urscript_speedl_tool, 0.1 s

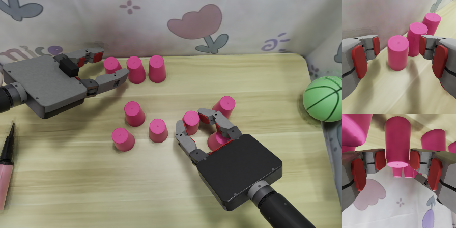R 73 639 186, -41 59 70, -87 -1 -50, 41. L -154 626 349, 55 59 59, 74 0 -68, 85. Camera 707, 3 95 30, 100 -3 0

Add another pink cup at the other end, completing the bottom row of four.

speedl(in_tool([0.019, -0.005, -0.005, 0.00, 0.03, 0.11]), a=5) # right
rq_move(152) # right
speedl(in_tool([0.040, 0.025, -0.086, 0.17, -0.02, -0.13]), a=5) # left
rq_move(0) # left
